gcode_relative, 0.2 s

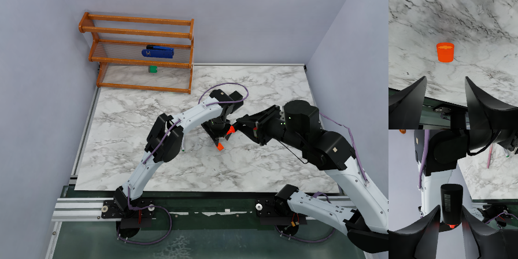R 187 -100 337, 66 56 -50, -39 -31 -87, 25. L 266 -74 62, 0 0 -100, 58 -81 0, 49. Camera -171 52 941, 49 -1 -87, -1 -100 1

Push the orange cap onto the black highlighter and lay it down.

T1 G91 G1 X-0.1 Y0.7 Z-0.4 A0.0 B0.0 C0.0 S0.0
T2 G91 G1 X0.0 Y0.7 Z-4.7 A0.0 B0.0 C0.0 S50.2
